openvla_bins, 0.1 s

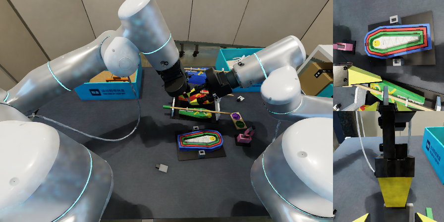R 111 -54 664, -82 37 43, -3 -78 62, 47. L 84 -69 651, 45 54 71, -90 28 35, 17. Camera 736, 0 -61 -79

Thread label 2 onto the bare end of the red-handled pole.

148 129 125 129 137 121 142 127 124 123 124 123 125 0
